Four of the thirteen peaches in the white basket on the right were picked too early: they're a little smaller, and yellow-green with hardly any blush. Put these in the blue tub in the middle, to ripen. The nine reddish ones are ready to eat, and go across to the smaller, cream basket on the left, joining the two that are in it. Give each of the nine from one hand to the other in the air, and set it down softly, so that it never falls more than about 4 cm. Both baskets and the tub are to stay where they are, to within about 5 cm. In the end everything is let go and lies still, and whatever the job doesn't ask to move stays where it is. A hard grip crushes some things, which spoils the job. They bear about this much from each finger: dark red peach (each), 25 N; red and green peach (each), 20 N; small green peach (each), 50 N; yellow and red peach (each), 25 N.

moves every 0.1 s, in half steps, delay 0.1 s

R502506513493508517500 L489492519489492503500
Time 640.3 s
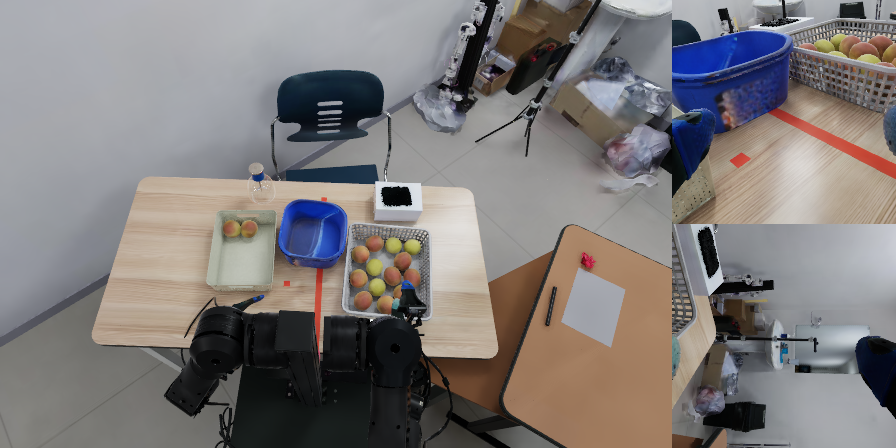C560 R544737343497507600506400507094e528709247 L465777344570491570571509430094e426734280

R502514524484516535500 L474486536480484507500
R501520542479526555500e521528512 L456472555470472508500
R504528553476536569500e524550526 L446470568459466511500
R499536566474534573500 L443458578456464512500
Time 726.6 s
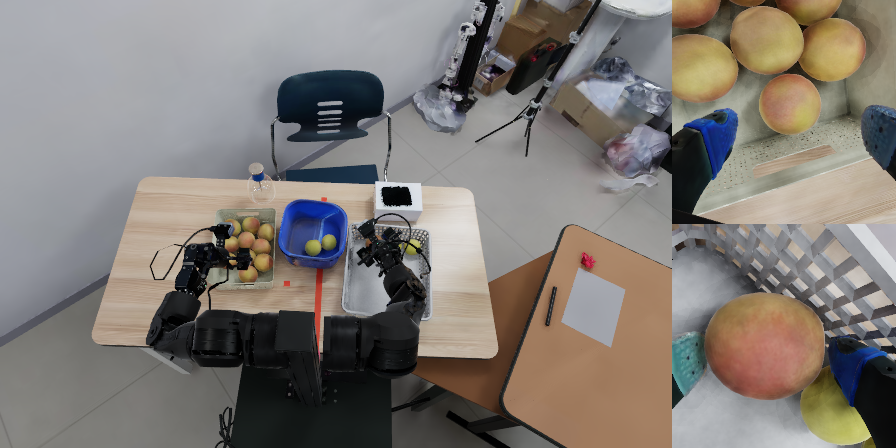C560 R537801406492582557579470553062e545728332 L434775383523586545597481488078e413728308

R496498502500500500489 L499422522549476519500
R496498502502500501489 L504446514538482515500
R497500501502498501491 L506462510527486509500
R494478494500498500492 L505484503512492503500
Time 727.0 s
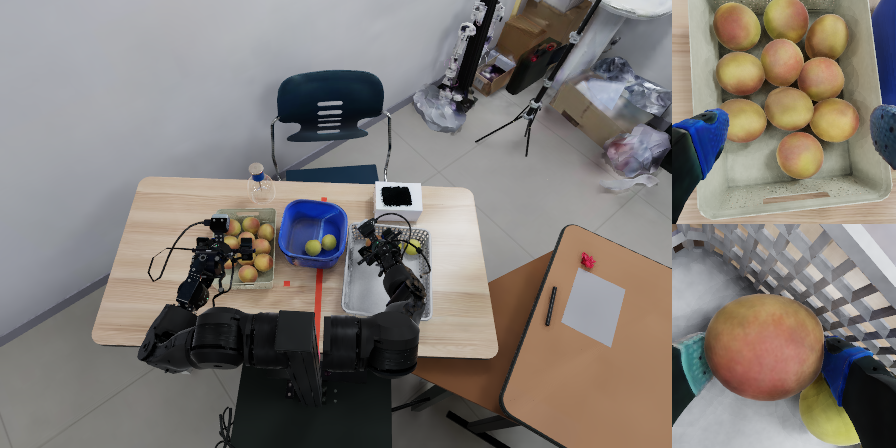C560 R537801407492581557579470553053e547728331 L433761388505571571600495499079e412728301

R492454486500500500494 L504498498
R486418480503500502504
R482398471
R462392466510486506500e555494449
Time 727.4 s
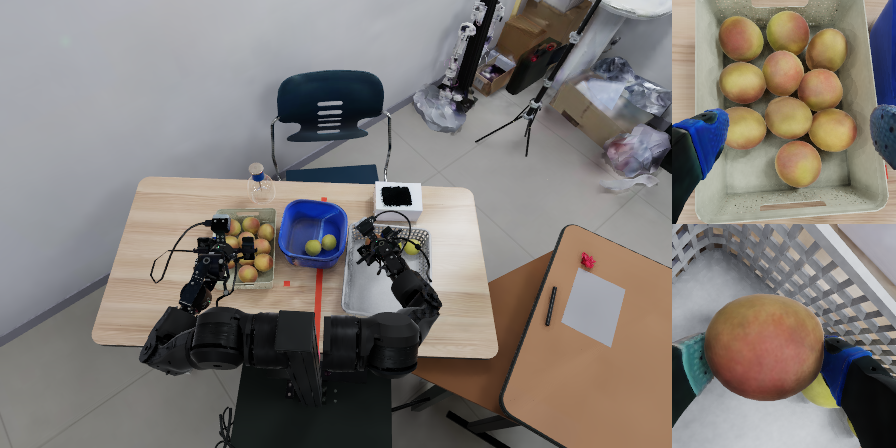C560 R535788401493583556579470554053e555727325 L434761388504570571600494499079e412728300

R450396462513476510500e545494450
R450432462513472510500
R457460470515470511500
R475484483508482507500
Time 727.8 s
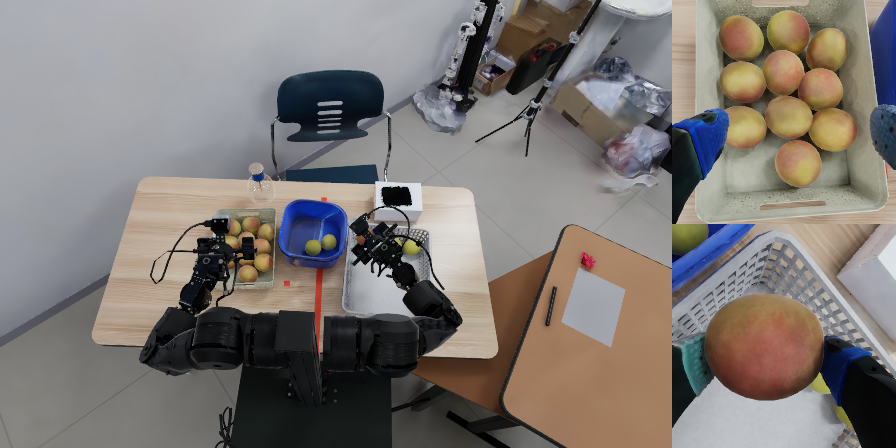C560 R525773395477575561570469565053e563726317 L433761388504570571600494500079e412728300

R496494495
hold
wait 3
R483496490507488504500 L527500490497508489495
R464496479512474507500 L552498479495518476495
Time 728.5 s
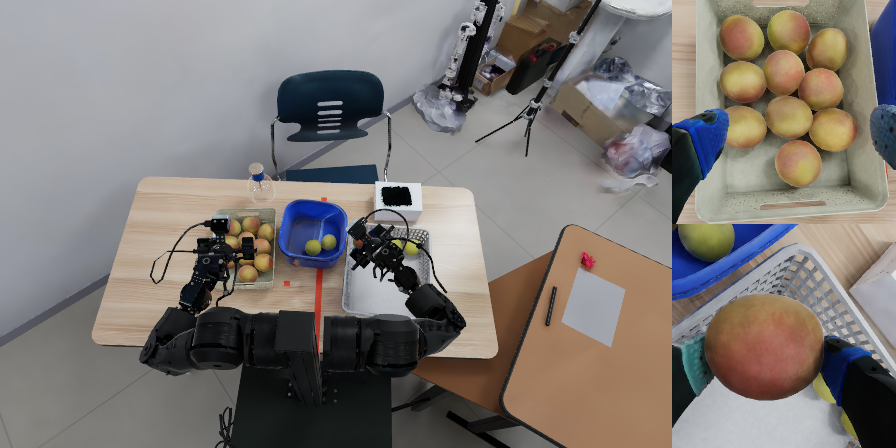C560 R524772394472573562567469567053e565725315 L435761388507570571600492499078e412728299

R437496461520456514500 L587498462491532460500
R422498448523444516500 L607500451486540448500
R410496441526438520500 L620500445484544444500
R404494438527434521500 L621498443483542442500
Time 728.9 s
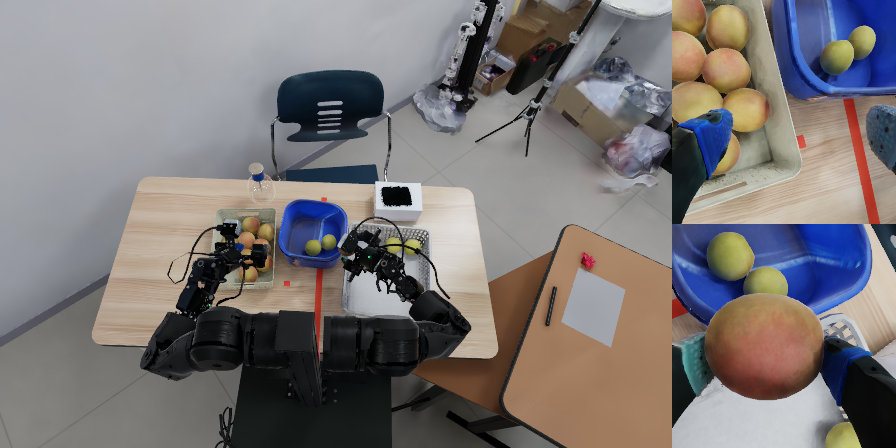C560 R507770385441557557542461582053e566725313 L456759379549565559587459473075e414730298

R405490440520446517500 L622504449484540444500
R406484447515460514500 L626510455485540447500
R417470463510476510508 L617520485491526464500
R437468477504492505500e480520495 L603528514495512481500e574544536
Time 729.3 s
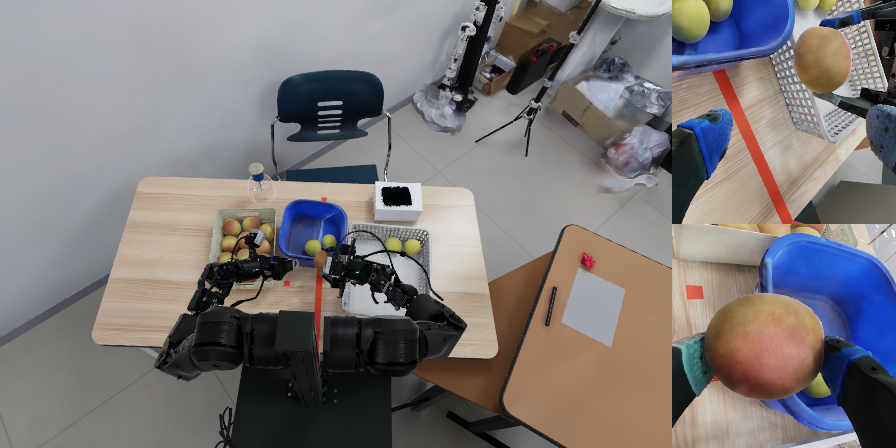C560 R490768374422546542520455587053e565727313 L479761370580548536560430461075e421735300

R468480491e486516492 L577522519499508490494e566534529
R482488494 L554512518501504494494
L526506511501502498489
L512500503501502498489
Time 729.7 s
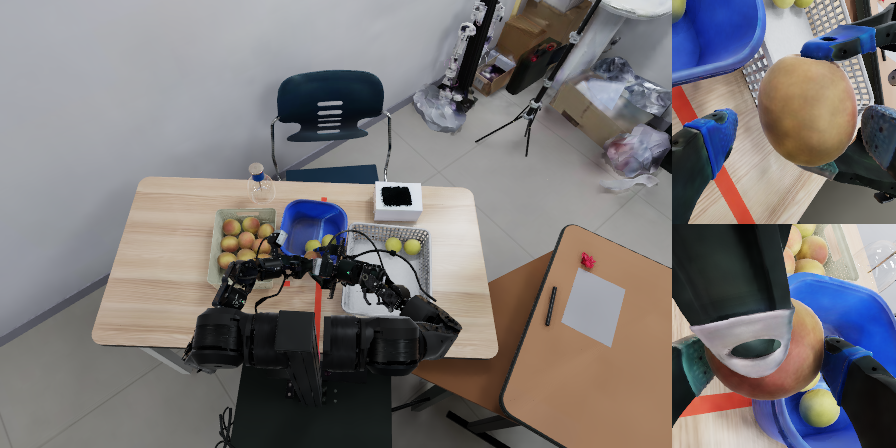C560 R487765374421545542520453586053e563728312 L490765373583545534556427460066e430740304

L502498504501500498489
L502500501500500500489
L502500501500500500489
L499502502502500501493
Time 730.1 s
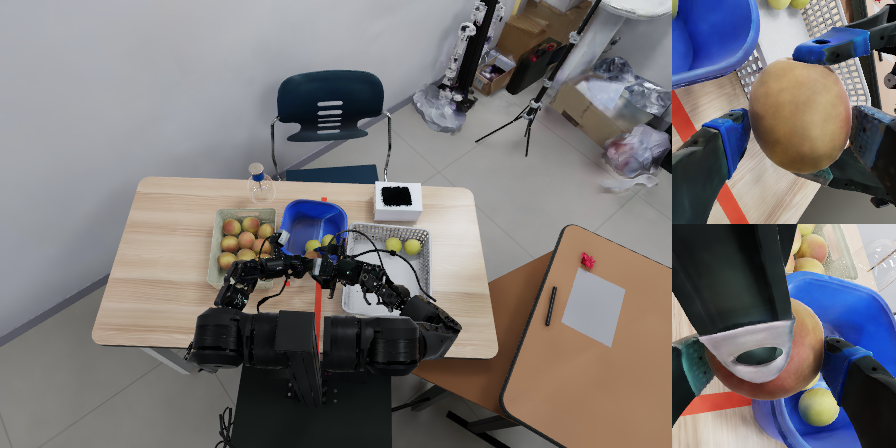C560 R487765374422546542520453586053e563728312 L491765373583545534555427460053e431741304

L499502502500500500494
L499502502500500500494
L500502500500500500494
L500502500500500500504
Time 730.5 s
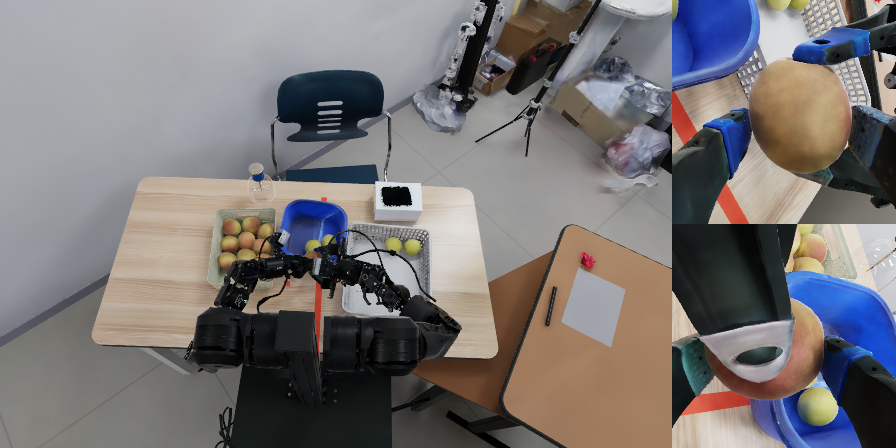C560 R487765374422546543520453586053e563729312 L491765373583544534555427459053e431741304

hold
R498498499501500503521
R501498498501500503521
R532506500499502497512 L473498503499502502500
R562510504499504495500 L447496504
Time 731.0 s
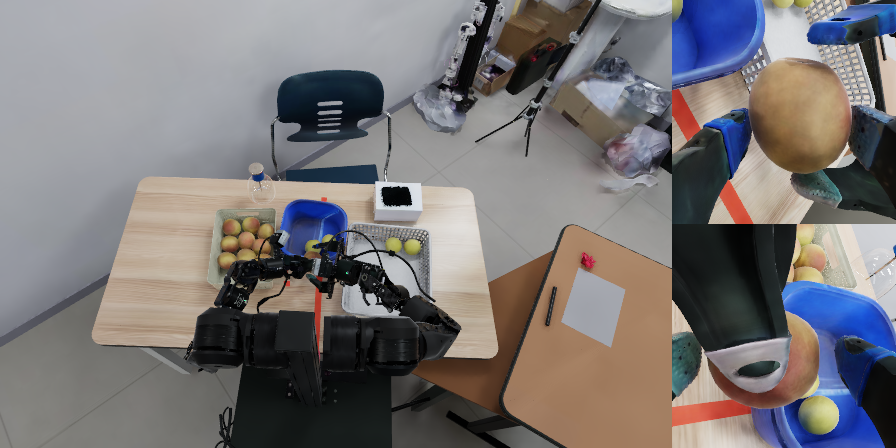C560 R486764373419542542520453586073e564728311 L490766373583545533555427460053e429740305

R605526526487528483500 L402504510495506525500
R625538543476548477500 L371512511486510548500e451468529
R634546552472560472495 L354510517483514562500e449458549
R634548560470566471495 L352506523482516566500
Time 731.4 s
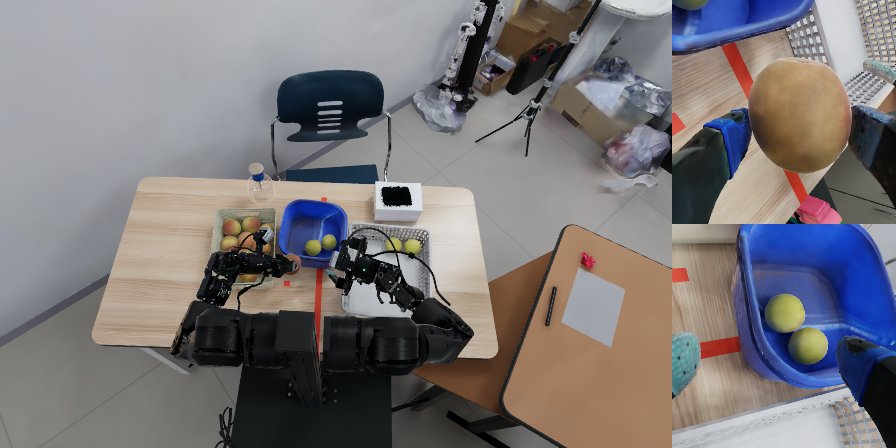C560 R507769380439557555539461584072e567725309 L468770372570569519570440461053e422734310

R634548560469568470490 L350506524482518571500
R636548561467570469491e475520520 L353506521482518571500
R626540562469568473494e461524535 L356510521483518569500e474438561
R625540559471568474500 L359518520481518568500e483440562
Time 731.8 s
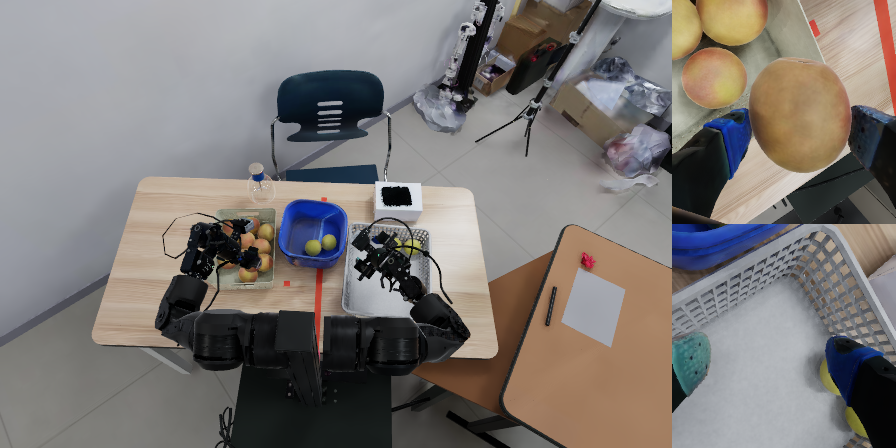C560 R533778392480579559569468565061e564727313 L440774374530595499586473457053e417726321

R606534545475554479500 L389552516485514554500
R582526534482540483500 L427584513491508536500
R551516516488522488500 L480590502495504513500
R527506502494510494500 L509576496
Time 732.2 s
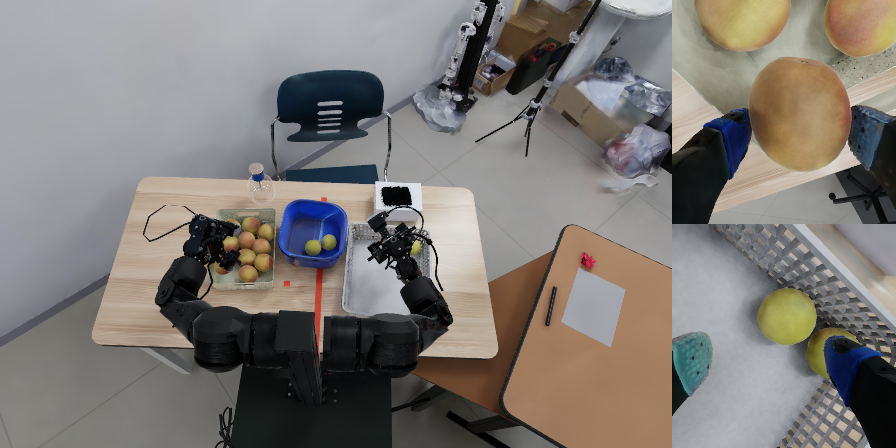C560 R547783400504586551582468547060e558728321 L421789376501600491588495453053e418722329

R514504496 L513552498
R512504495 L509536496
R512504495 L509516501e506496510
R514504496 L506504501e499492506
